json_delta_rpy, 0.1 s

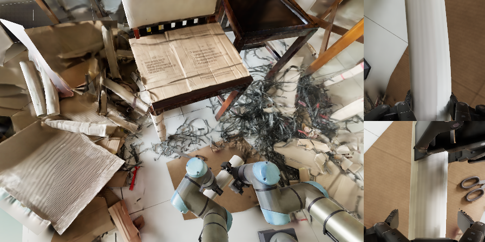R 363 -81 160, 0 9 -100, 77 64 6, 88. L 309 1 132, -34 -39 -86, 69 51 -51, 52. Camera 395 207 980, 34 -9 -94, -12 -99 5

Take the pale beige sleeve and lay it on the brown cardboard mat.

{"right": {"position": {"x": 0.3, "y": 0.5, "z": -3.1}}, "left": {"grip": 0.58}}
